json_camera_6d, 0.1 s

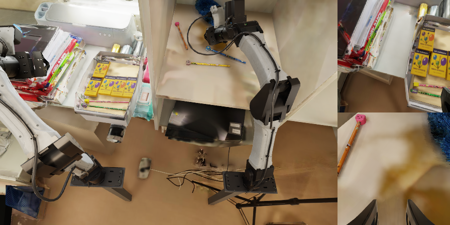R 175 -335 842, -32 -30 90, 91 -36 20, 31. L -420 -140 583, -10 -25 96, 99 -10 7, 98. Camera 825, 2 -50 -87
{"right": {"position": [0.175, -0.335, 0.842], "rotation": [-0.264, -0.882, -0.392, 0.910, -0.362, 0.202], "gripper": 0.031}, "left": {"position": [-0.420, -0.140, 0.583], "rotation": [-0.074, -0.965, -0.252, 0.993, -0.096, 0.074], "gripper": 0.098}}

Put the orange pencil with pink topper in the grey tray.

{"right": {"position": [0.140, -0.319, 0.836], "rotation": [-0.185, -0.908, -0.375, 0.951, -0.262, 0.165], "gripper": 0.032}, "left": {"position": [-0.420, -0.141, 0.582], "rotation": [-0.069, -0.965, -0.254, 0.994, -0.089, 0.067], "gripper": 0.098}}
